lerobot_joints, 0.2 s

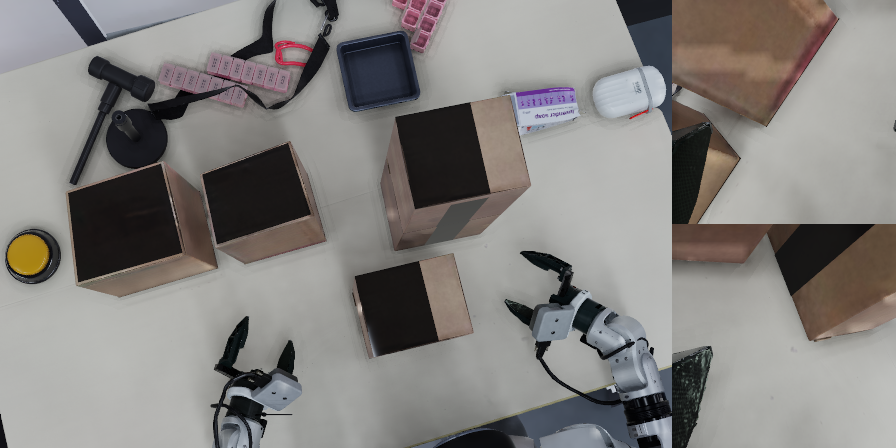R joints 21 -39 -16 -19 -2 -14 43, 235 -194 76, 72 56 -42, 68 -44 58, 82. L joints 10 38 10 -12 3 -13 -36, 280 186 78, 79 -53 -32, -60 -54 -59, 82. Camera 200 105 1547, 14 -5 -99, -33 -94 0
{"right_j1.pos": 21.4, "right_j2.pos": -38.9, "right_j3.pos": -16.0, "right_j4.pos": -19.2, "right_j5.pos": -1.6, "right_j6.pos": -13.8, "right_j7.pos": 42.9, "right_grip.pos": 100, "left_j1.pos": 10.3, "left_j2.pos": 38.4, "left_j3.pos": 9.9, "left_j4.pos": -12.0, "left_j5.pos": 3.3, "left_j6.pos": -13.1, "left_j7.pos": -35.8, "left_grip.pos": 100}

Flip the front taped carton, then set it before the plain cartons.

{"right_j1.pos": 24.2, "right_j2.pos": -34.4, "right_j3.pos": -15.7, "right_j4.pos": -22.7, "right_j5.pos": -14.1, "right_j6.pos": -21.1, "right_j7.pos": 34.2, "right_grip.pos": 100, "left_j1.pos": 12.5, "left_j2.pos": 36.2, "left_j3.pos": 9.2, "left_j4.pos": -13.0, "left_j5.pos": 13.8, "left_j6.pos": -23.2, "left_j7.pos": -28.3, "left_grip.pos": 100}
